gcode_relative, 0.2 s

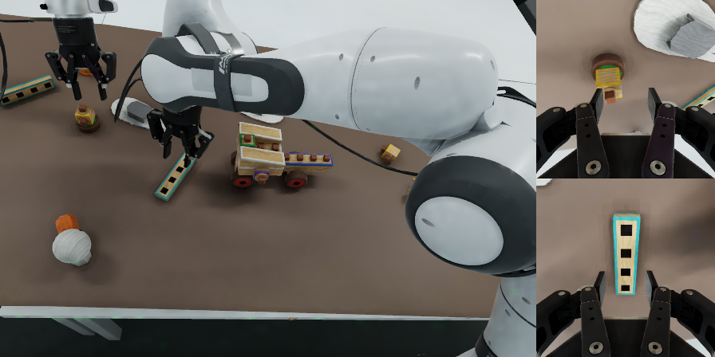R 447 96 69, -23 10 -97, -40 -92 0, 47. L 588 303 82, -48 -11 -87, -1 -99 13, 54. Camera 8 11 714, 52 -15 -84, -2 -99 16

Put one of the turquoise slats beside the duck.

T1 G91 G1 X0.0 Y0.4 Z0.8 A0.0 B0.0 C0.0 S47.4
T2 G91 G1 X-3.9 Y0.7 Z-7.4 A0.2 B0.2 C-0.2 S53.7
